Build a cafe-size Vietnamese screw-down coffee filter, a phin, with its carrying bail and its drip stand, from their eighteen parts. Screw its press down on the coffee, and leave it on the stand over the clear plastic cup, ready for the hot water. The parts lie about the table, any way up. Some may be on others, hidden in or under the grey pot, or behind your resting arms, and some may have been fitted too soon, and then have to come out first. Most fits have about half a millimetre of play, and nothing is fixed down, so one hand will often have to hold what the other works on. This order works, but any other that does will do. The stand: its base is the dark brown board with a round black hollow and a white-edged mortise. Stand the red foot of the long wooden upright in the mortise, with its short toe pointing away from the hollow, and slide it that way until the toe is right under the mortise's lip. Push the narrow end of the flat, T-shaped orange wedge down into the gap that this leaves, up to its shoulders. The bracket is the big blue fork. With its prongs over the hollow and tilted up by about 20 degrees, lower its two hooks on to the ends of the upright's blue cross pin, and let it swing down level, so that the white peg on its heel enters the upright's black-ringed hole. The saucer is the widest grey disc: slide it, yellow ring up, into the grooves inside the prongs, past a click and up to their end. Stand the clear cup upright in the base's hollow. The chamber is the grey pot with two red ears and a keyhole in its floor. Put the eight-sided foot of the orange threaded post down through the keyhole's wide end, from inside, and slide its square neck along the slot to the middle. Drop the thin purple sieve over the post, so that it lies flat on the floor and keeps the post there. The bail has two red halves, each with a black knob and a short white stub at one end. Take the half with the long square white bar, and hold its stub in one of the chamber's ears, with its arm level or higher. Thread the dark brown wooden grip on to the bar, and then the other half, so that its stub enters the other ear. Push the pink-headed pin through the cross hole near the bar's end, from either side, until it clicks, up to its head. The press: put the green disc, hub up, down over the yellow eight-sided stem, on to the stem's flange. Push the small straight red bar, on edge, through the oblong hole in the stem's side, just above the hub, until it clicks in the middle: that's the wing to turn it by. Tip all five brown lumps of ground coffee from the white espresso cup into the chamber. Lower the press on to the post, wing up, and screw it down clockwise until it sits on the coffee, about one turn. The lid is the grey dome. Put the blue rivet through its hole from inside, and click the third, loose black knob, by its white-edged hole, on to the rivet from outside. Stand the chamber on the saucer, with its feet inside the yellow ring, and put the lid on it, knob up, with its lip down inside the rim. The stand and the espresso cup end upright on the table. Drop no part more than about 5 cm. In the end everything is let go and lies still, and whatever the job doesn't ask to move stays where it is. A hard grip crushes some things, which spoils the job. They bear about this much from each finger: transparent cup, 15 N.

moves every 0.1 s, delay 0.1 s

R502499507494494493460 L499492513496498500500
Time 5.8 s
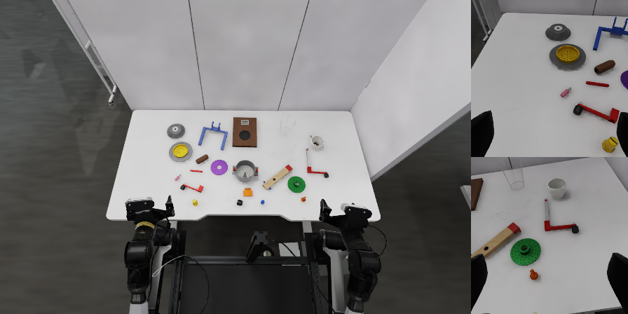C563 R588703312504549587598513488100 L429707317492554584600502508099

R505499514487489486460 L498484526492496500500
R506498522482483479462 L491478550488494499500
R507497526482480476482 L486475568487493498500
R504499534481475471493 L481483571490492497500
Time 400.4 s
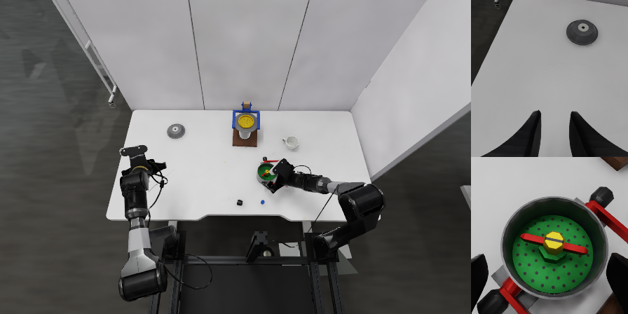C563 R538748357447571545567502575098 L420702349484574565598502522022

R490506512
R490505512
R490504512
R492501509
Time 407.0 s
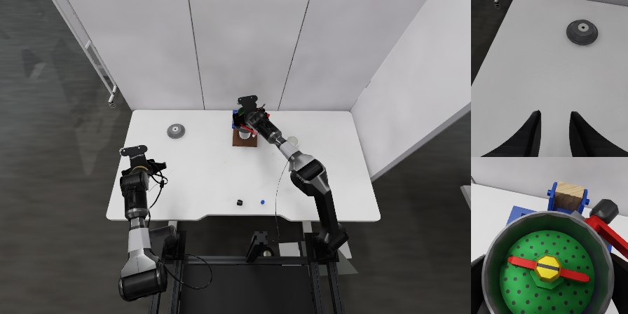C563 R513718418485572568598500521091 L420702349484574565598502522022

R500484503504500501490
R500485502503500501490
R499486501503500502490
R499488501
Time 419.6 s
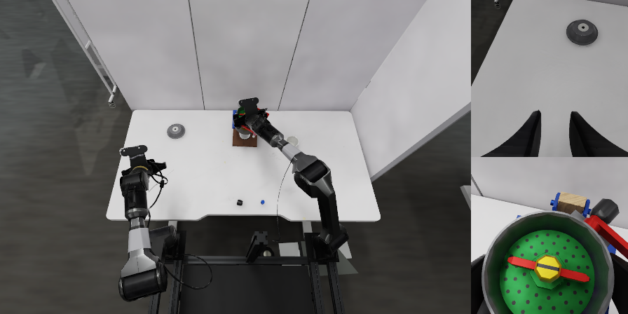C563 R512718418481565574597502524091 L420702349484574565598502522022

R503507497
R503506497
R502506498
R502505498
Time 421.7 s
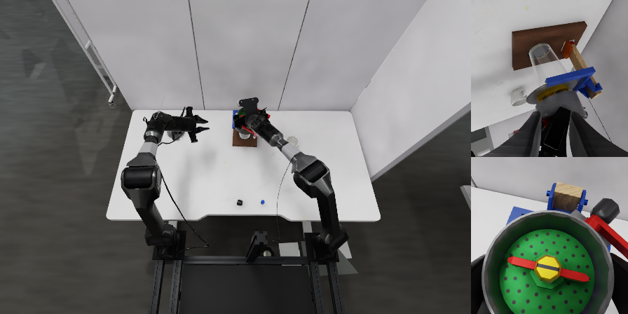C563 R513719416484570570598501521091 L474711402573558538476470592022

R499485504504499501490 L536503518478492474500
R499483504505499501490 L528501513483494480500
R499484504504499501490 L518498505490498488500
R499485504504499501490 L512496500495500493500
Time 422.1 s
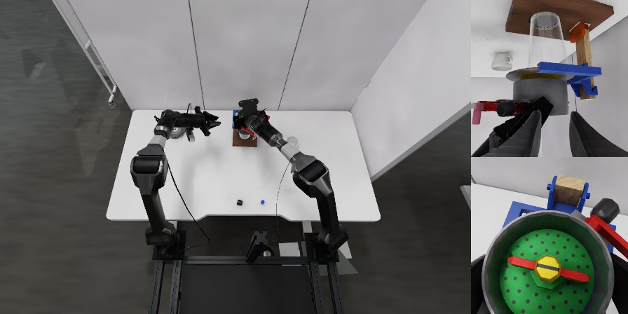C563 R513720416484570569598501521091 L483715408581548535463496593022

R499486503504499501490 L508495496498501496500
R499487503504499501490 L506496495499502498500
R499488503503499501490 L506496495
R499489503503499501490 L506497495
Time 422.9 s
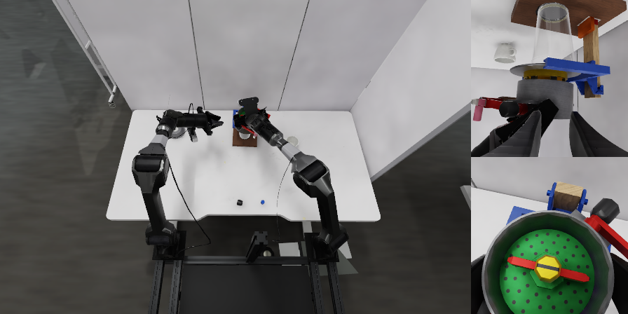C563 R514717417484568571598500521091 L485714407582546532464499593022

R497501499
R496503498
R496503498
R497503498
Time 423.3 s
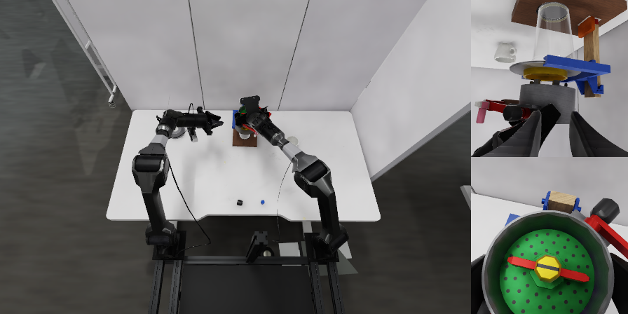C563 R514716418484567572598500521091 L485714407582546532464499593022

R494505495496500499490
R491506492494500498490
R492508492494500498490
R494511493495500499490
R496512495496500499490
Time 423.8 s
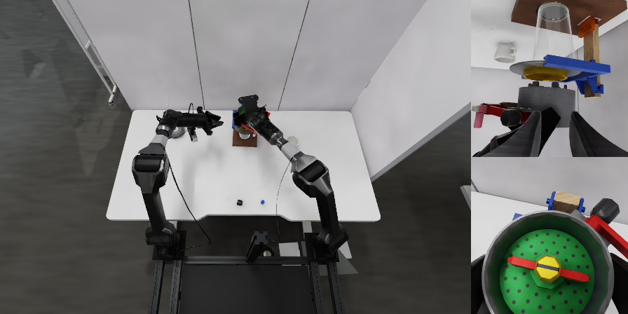C563 R512715417484569571598500521091 L485714408582546533464499593022

R498512497497500499490
R499510497
R499510497
R499510497
R499510497
R499509498
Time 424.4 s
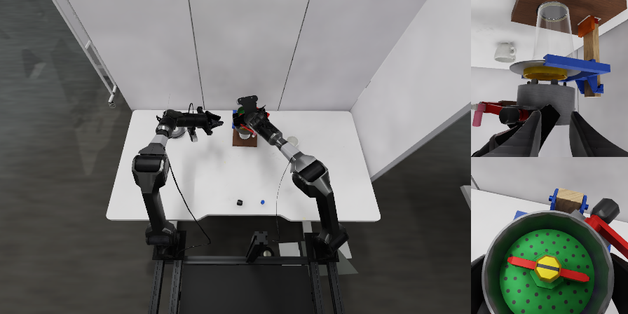C563 R512716417484570570598500521091 L485714407582546533464499593022

R499508498
R499505498
R500502498
hold
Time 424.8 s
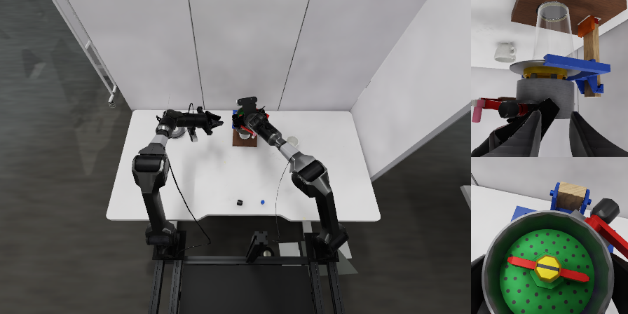C563 R512718417485571569598500521091 L485714407582546533464499593022

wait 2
R501501499
R502500499
R503500500
R503500500
R503500500
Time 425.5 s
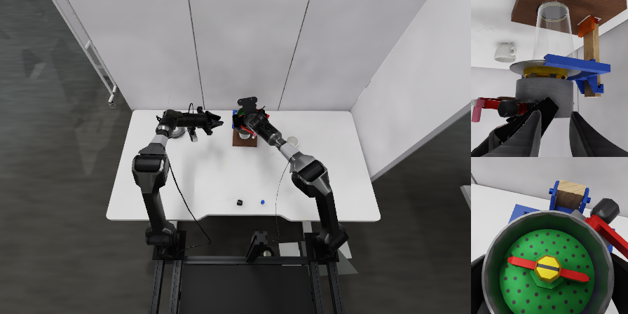C563 R512718416485571569598500521091 L485714407582546533464499593022

R503500500
R502501501
R502502501
R502502501
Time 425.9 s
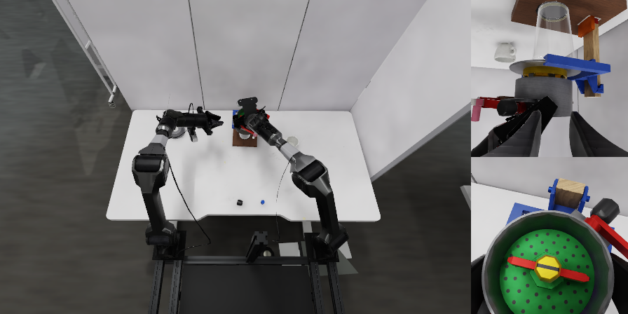C563 R512718416485571569598500521091 L485714407582546533464499593022

R502502501
R502501501
R502501501
R502501501
R502501501
hold
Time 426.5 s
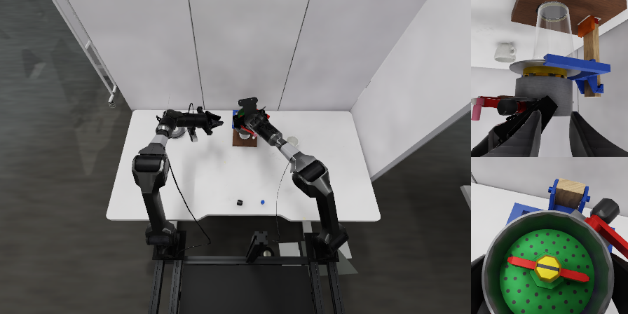C563 R513719416485571569598500522091 L485714407582546533464499593022

hold
R501498501
R501498501
R501498501
R500499502
R499499504
R499499506
R499499507
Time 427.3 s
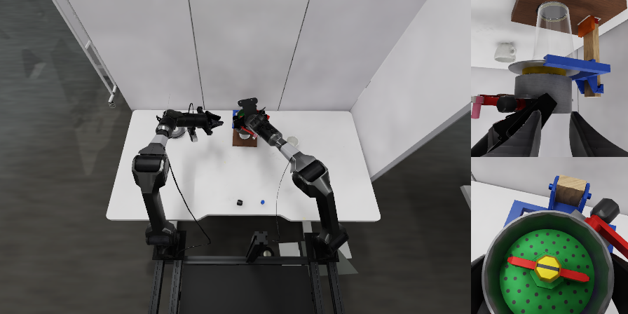C563 R513720416485572568598500522091 L485714407582546533464499593022

R499497508
R500496509
R500497510
R500497510
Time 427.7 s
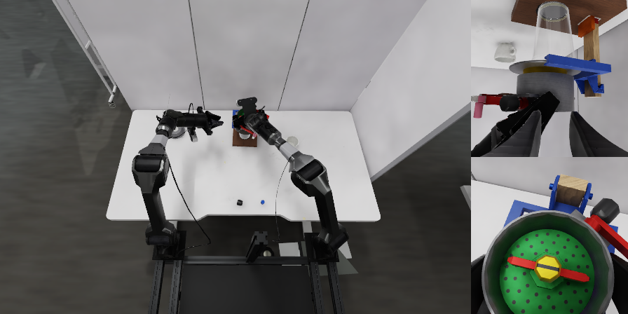C563 R512720417485572568598500522091 L485714407582546533464499593022

R500497509
R501497507
R501497506
R501497505
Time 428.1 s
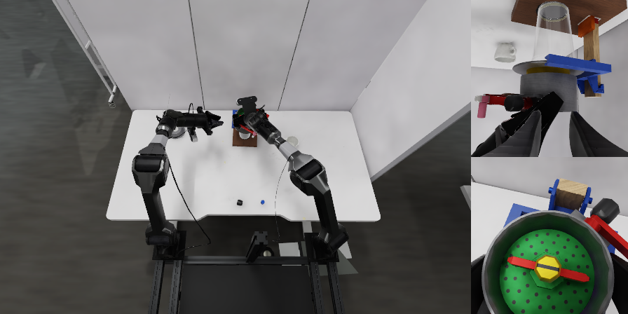C563 R512720418485572568598500522091 L485714407582546533464499593022

R500497505
R500497504
R500497503
R500498502
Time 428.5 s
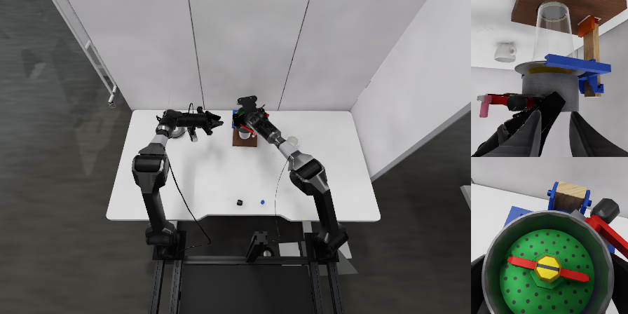C563 R512720419485572568598500521091 L485714407582546533464499593022

R500498501
R500498501
R500498501
R500500500
R500502500
R500503499
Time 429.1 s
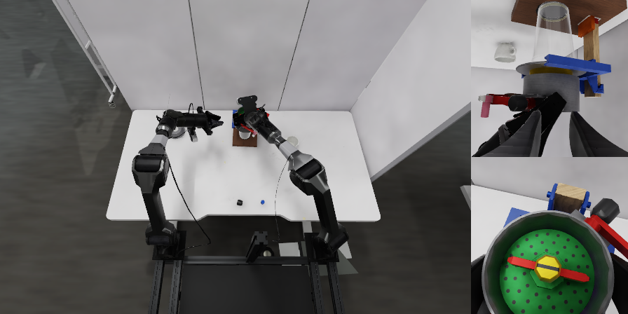C563 R512720419485571568598500522091 L485714407582546533464499593022

R501505498
R501504499
R501504499
R501504499
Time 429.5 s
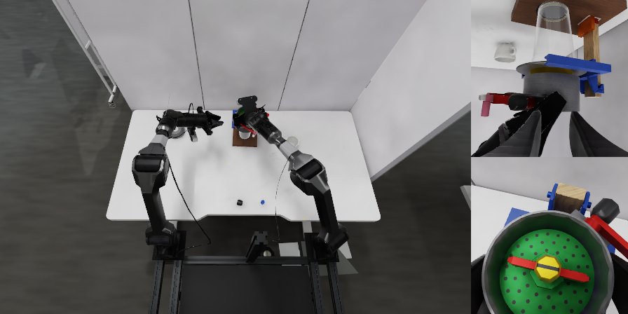C563 R512720419484571569598500522091 L485714407582546533464499593022

R501504499
R501504499
R501504499
R501503499
R501503499
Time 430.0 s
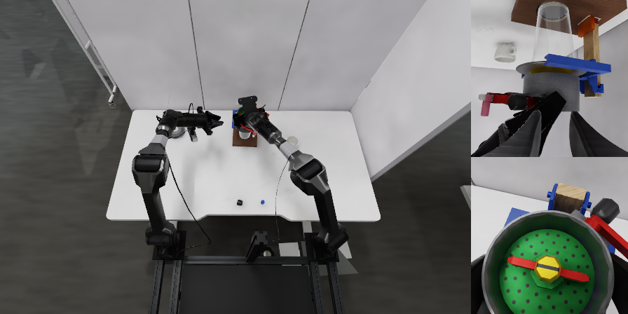C563 R512720419484571569598501522091 L485714407582546533464499593022

R501503499
R501503499
R500502499
R500502499
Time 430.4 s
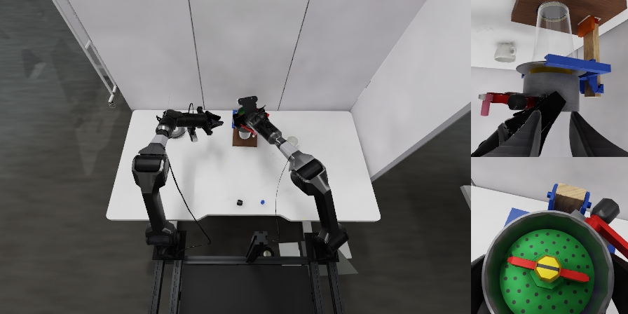C563 R512720419484571569598501522091 L485714407582546533464499593022

R500502499
R500502499
R500502500
R500502500
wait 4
R500501500500500500514
R501501499500500500509
R500501499500500500508
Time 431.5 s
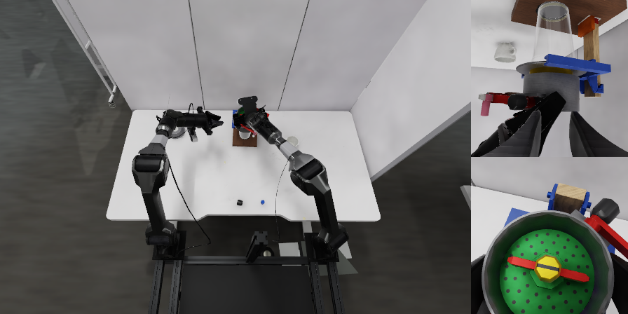C563 R512719420484570570597500522098 L485714407582546533464499593022

R501504498
R501508498
R501508498
R501507498
R501507498
R500507498
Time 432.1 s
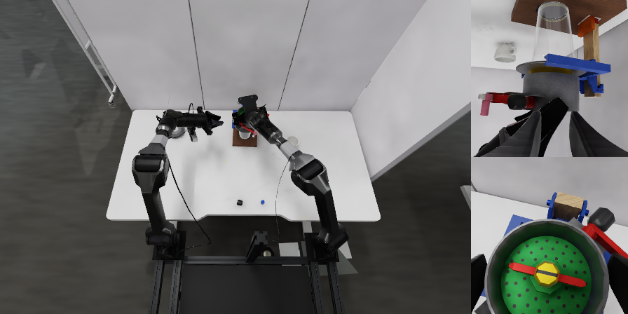C563 R512718420484569570597500522098 L485714407582546533464499593022

R500506498
R500504499
R500503499
hold
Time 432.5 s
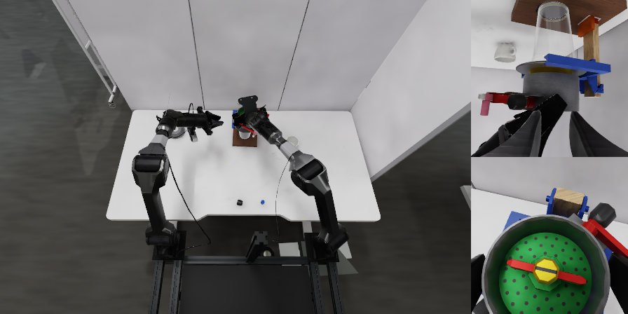C563 R513719420484570570597500522098 L485714407582546533464499593022

hold
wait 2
R501493490 L490511503507503508540
R502485481 L480521505514506517540
R506475471499500501500 L471530508520509525540
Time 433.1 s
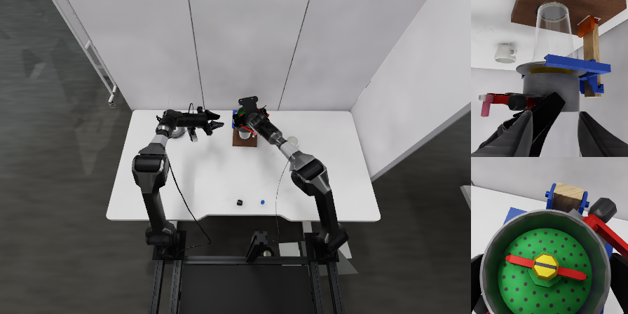C563 R514720417485571569598501521098 L484715407582548532468492594056

R509465466499500502500 L465535511522510529540
R523465456493505507500 L457540513525514535532
R535470447487510513500 L452545514527517540516
R541480438480514519500 L447546514528521543500
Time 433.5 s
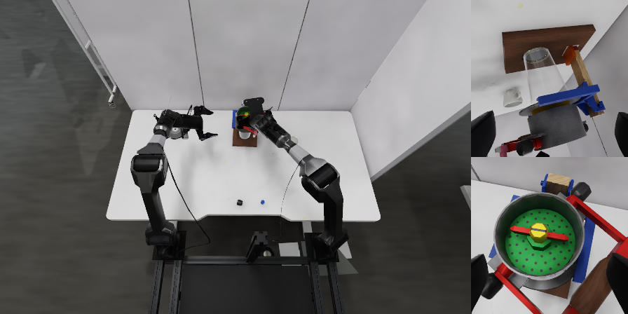C563 R519709404483574565598508518098 L473724409569564535491460591099

R543486434476516523500 L444543514527524544500
R537502431471517524500 L443540513525526544500
R530516428467517524500 L443537512523528544500
R519534430463517522500 L443532512521530544500
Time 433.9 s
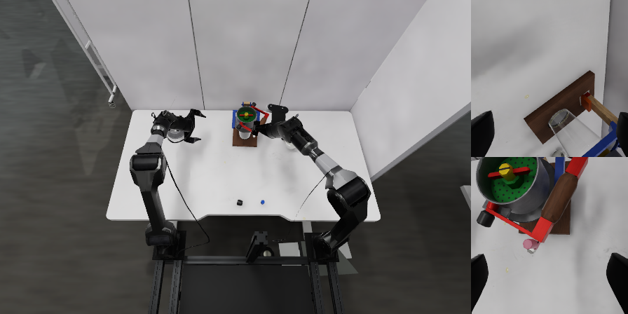C563 R532707382473584546593535491098 L458735413548578540537441571099

R513545433460516519500 L443529512520531544500
R507553438459515516500 L444525512518533544500
R504556440458515514500 L445522512516533543500
R501556440457516512500 L448520511513533542500
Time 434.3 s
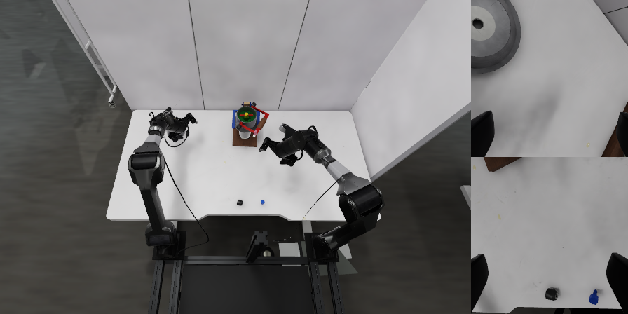C563 R537723362461591513580541457098 L442742416527586544581455537099

R499556439454517511500 L450517511511533541500
R497552439453518510500 L457515511509529536500
R495545440453519510500 L463512511507526532500
R493533448460518509500 L474513512505518522500
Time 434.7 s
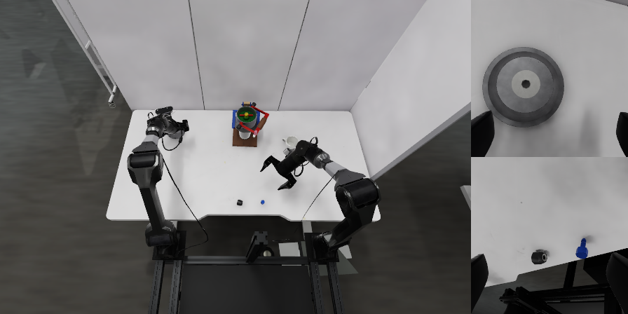C563 R537741343450584479564520425098 L429746418510587548599487503099

R492524456465517508500 L482514512504512515500
R489517468477511506500 L489511510503506508500
R487515477485506504500 L492507507502503505500
R490509486493502502500 L494504505502501504500
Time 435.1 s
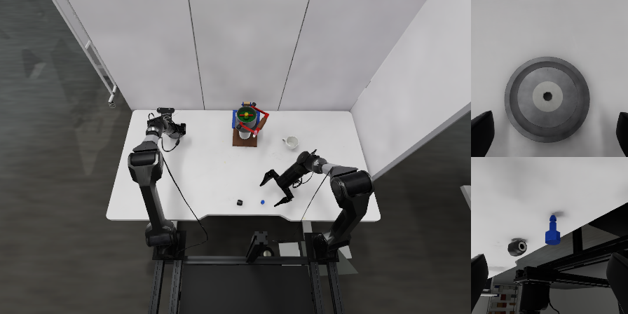C563 R534748332440572466549500413098 L426750420506587548600497492099

R494505492497500501500 L494502505502501503500
R497503495 L495502504502500503500
R498502496 L495503504
R498502496 L496503503
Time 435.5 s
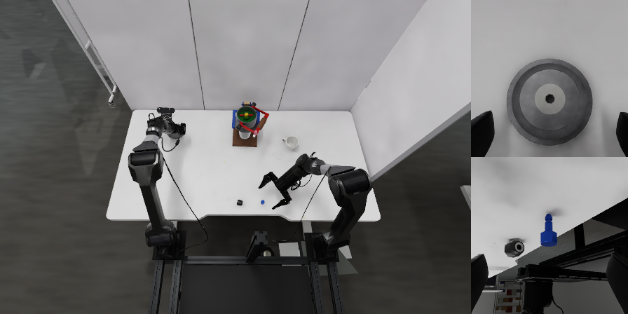C563 R533749331439571465548499413098 L425750421505587550600499492099

R498502496 L497502501
R498501496
R499501497
hold
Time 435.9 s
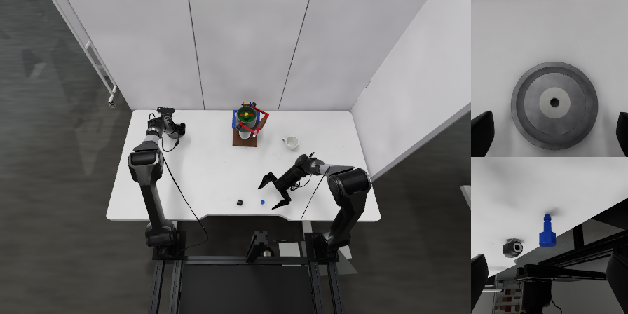C563 R533749330439571464549498413098 L425750422504586550600501491099

hold
hold
hold
R499501498501499497460
R498503496502499493460
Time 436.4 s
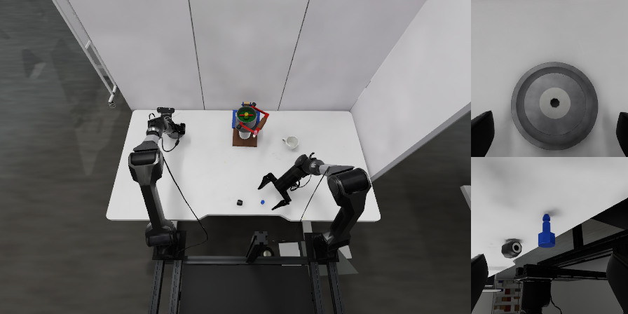C563 R532749330439571464550498413085 L425750422504586550600500492099

R498504496504499490460
R500504498506500488469
R500503501508500489481
R500502502508500489493
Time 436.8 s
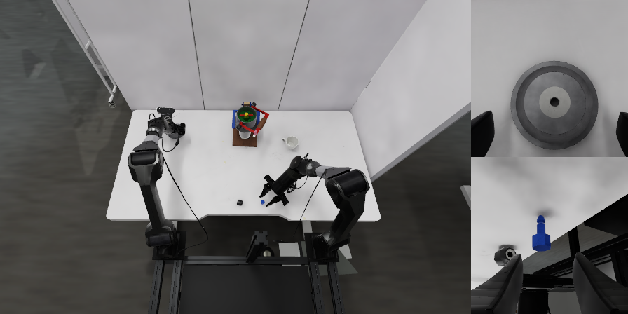C563 R531751328447578465550495414035 L425750422504586550600500492099

R499501503509500490500
R499500504510501491500
R497504504508501493500
R495508503506501496500
